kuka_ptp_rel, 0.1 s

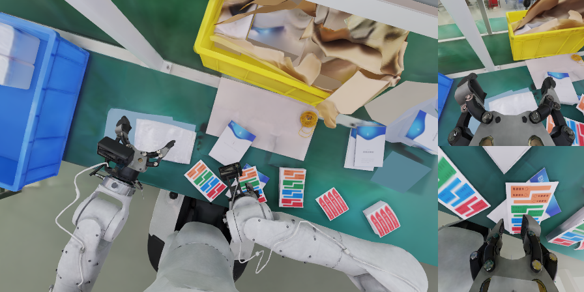R joints -31 -58 -6 -117 -36 57 81, 203 -67 29, 1 0 -100, 56 -83 1, 36. L joints 128 -78 -93 -136 79 -3 -16, 349 237 207, 94 -16 -29, -17 -98 -1, 120. Camera 408 65 782, -10 -1 -100, 28 -96 -1

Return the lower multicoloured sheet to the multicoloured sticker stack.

R: PTP_REL {A1 -0.29, A2 -0.01, A3 -0.03, A4 0.28, A5 -0.02, A6 -0.14, A7 -0.40}
R: GRIP(36.0)
